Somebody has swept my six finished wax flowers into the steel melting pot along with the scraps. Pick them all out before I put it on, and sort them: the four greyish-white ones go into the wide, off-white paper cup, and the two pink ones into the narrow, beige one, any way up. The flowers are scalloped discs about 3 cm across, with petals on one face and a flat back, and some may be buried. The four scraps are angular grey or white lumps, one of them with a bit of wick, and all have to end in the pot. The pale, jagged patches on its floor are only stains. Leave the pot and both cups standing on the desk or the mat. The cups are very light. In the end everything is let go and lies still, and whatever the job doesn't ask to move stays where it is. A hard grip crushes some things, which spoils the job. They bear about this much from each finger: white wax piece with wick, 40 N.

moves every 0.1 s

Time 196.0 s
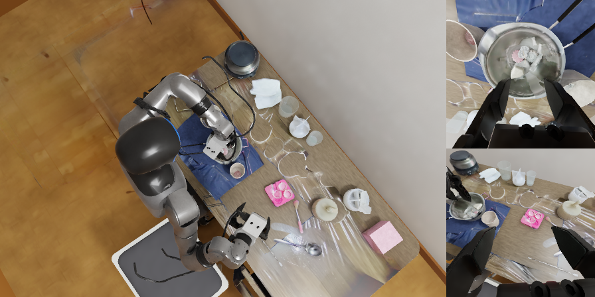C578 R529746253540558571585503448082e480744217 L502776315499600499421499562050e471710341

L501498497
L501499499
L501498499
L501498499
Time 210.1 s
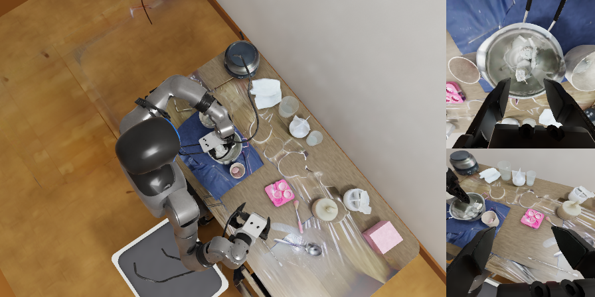C578 R529746253540558571585503448082e480744217 L503776316499600500457500590050e470715342

hold
hold
L495506501501500501468
L490513504502500502468
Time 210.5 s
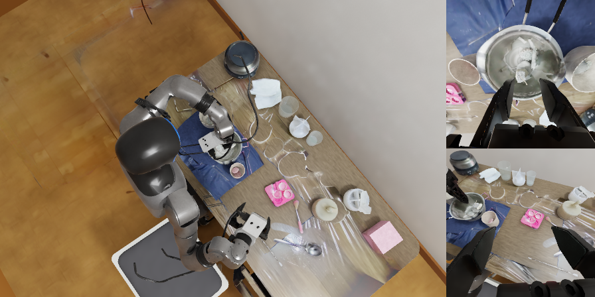C578 R529746253540558571585503448082e480744217 L502777316498600500458499591029e470716343

L487519506504500502481
L488520506504500502500
L492521504
L495522504
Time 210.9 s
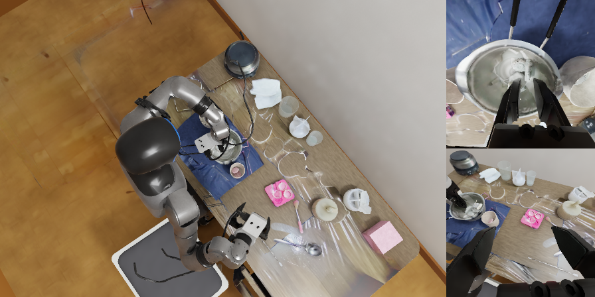C578 R529746253540558571585503448082e480744217 L498784317495600503458496591019e469719343

L498520503
L500518502
L501514501
L501512501
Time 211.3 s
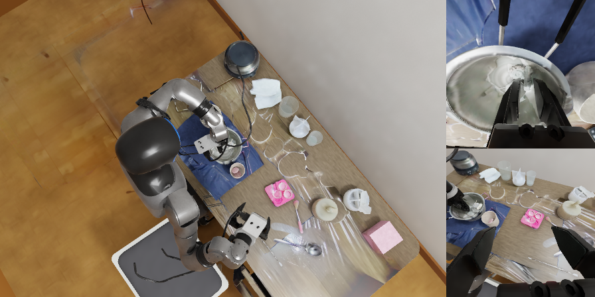C578 R529746253540558571585503448082e480744217 L497790317495600503458495590019e469723343

L501507501501500499482
L501503501501500499482
L501501500500500500491
L500501500500500500491
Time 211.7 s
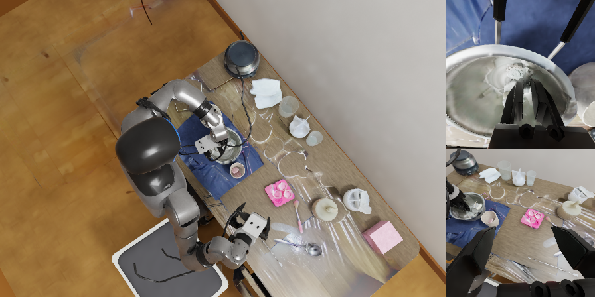C578 R529746253540558571585503448082e480744217 L498792318496600503457495590010e469723343

L500501500500500500491
L500491500
L500482499
L502474496
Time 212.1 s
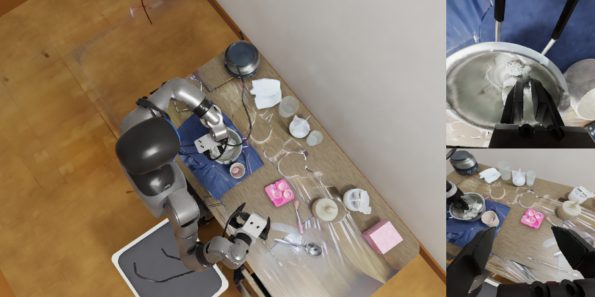C578 R529746253540558571585503448082e480744217 L498788318496600504458495591010e469722343

L504473492499502500491
L509482483497507499491e506498494
L513491475496511499491e511504487
L517497471496514498491
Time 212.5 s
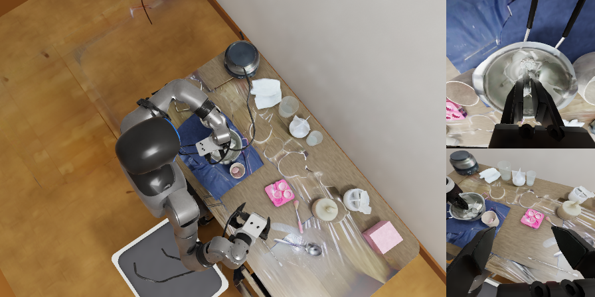C578 R529746253540558571585503448082e480744217 L501783311497600501466498594010e472721341

L518500475497513497491
L513504485498508498491
L507508493499503499491
L503511498
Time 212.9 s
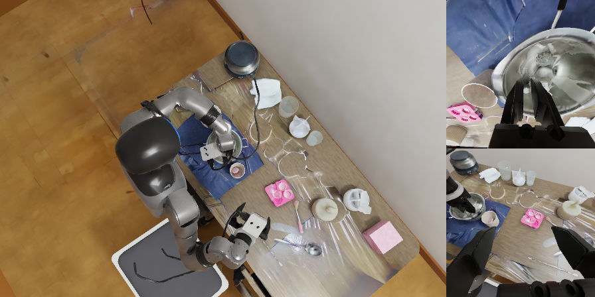C578 R529746253540558571585503448082e480744217 L504785306499600500475500597010e475723336

L501513499
L501513500
L501512500
L501508500
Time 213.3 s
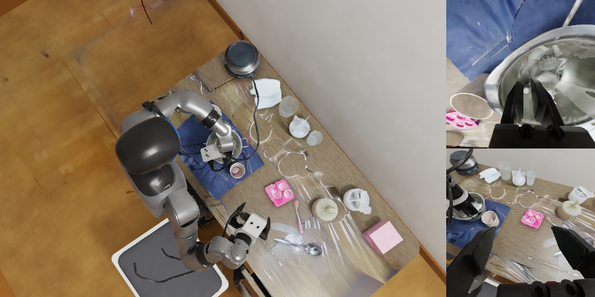C578 R529746253540558571585503448082e480744217 L504790306499600500475500597010e475725335

L501503500
L500500500500501500514
L500500499500501500509
L500500499500501500506
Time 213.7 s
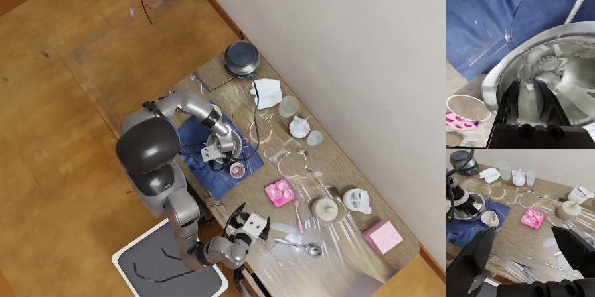C578 R529746253540558571585503448082e480744217 L505790307499600500475500597019e475726334

hold
hold
hold
L500486499
L500472500
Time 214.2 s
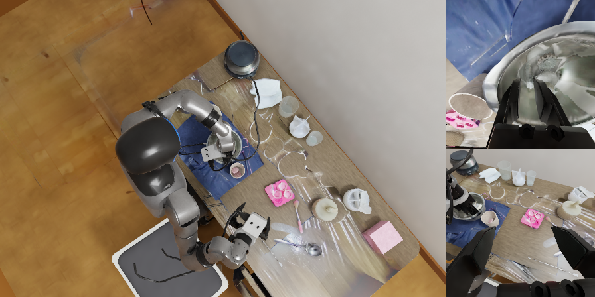C578 R529746253540558571585503448082e480744217 L505788307499600500476499597019e475724335

L499469503499506500500
L498474506499511500500e496488508
L496481509499518501532e496492507
L497484511499521500532
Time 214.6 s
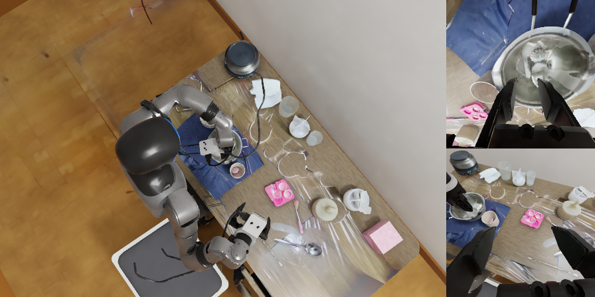C578 R529746253540558571585503448082e480744217 L504780308498600499491501600039e475720337

L498486515500522499519
L499486516500522499500
L499491511500515500500
L500495506500507500500
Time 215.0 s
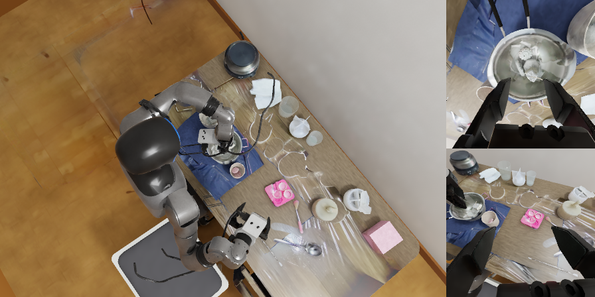C578 R529746253540558571585503448082e480744217 L503776312498600499513501599050e474717338

L501498503
L502498501
L502498501
L502498501
L502498501
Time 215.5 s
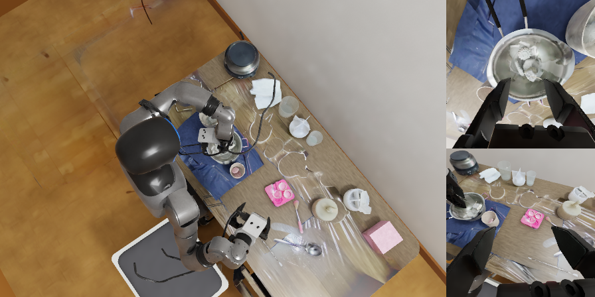C578 R529746253540558571585503448082e480744217 L503776313499600499514501599050e474717338

hold
hold
hold
hold
L493512500498496503484
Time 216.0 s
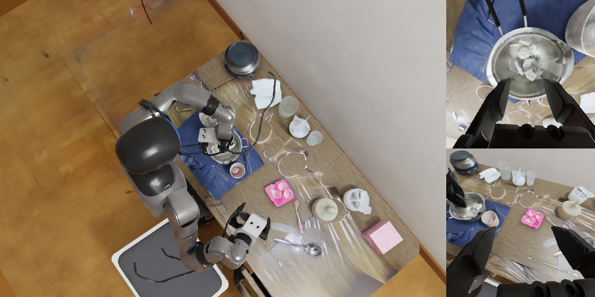C578 R529746253540558571585503448082e480744217 L503776313499600499513501599047e474718338

L487525501496492506484
L485532500496491507491
L488532501497493506500
L493528501499496503500
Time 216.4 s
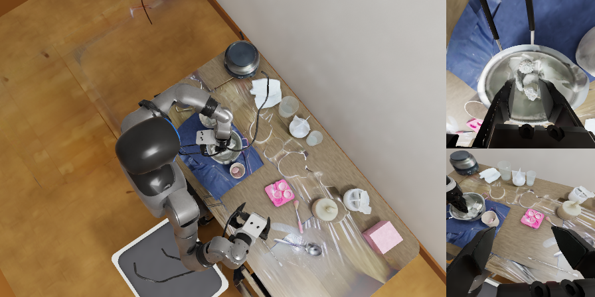C578 R529746253540558571585503448082e480744217 L499786313492599493503507600035e472724339

L496525499
L498520499
L498517499
L498514499
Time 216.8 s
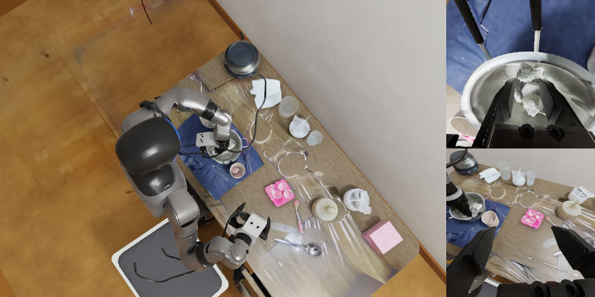C578 R529746253540558571585503448082e480744217 L498792313492599493502507600035e472728338

L497512499
L498508499500501501482
L498505499500501501482
L497503499500501501490
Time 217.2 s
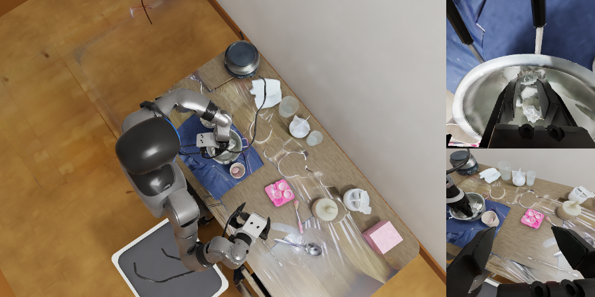C578 R529746253540558571585503448082e480744217 L498794313491599493502507600027e472729338

L497503498500501501490
L497503499500500501490
L499492500
L500480500
L504465503501501499490
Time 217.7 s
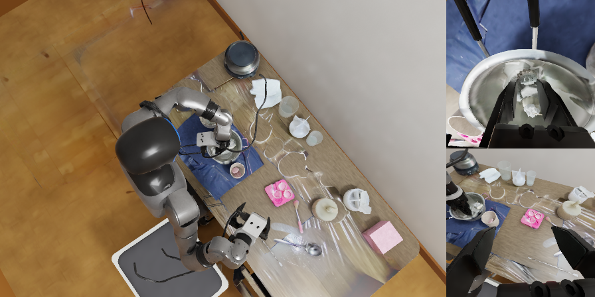C578 R529746253540558571585503448082e480744217 L499790314492599494502506600027e472726338

L508457505502501497490
L512452507503501495490
L513450506504500494490e498473504
L508467503502500496490e498485503
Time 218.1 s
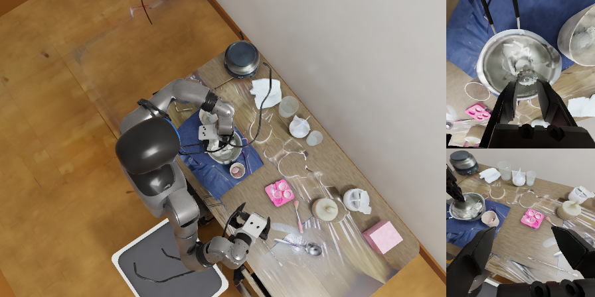C578 R529746253540558571585503448082e480744217 L504774317498600500503500600027e472717340

L503485499
L501495499
L501497500
L500497499
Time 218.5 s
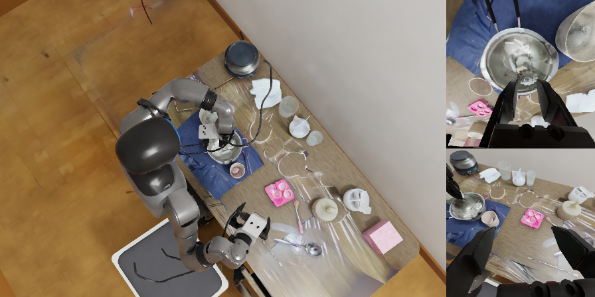C578 R529746253540558571585503448082e480744217 L504772317499600500503500600027e472716340

L500497499
L501498500
hold
hold
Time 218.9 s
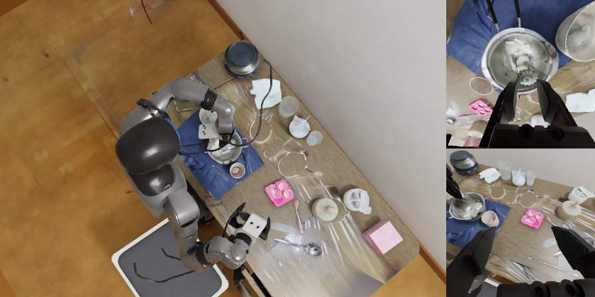C578 R529746253540558571585503448082e480744217 L504772317499600499503501600027e472716341

hold
hold
L493501513
L486502526
L483503530
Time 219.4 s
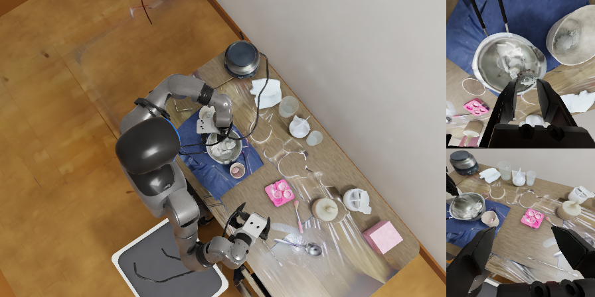C578 R529746253540558571585503448082e480744217 L501772323499600500501500600027e468716344

L482504529
L482504531
L483503531
L483506532
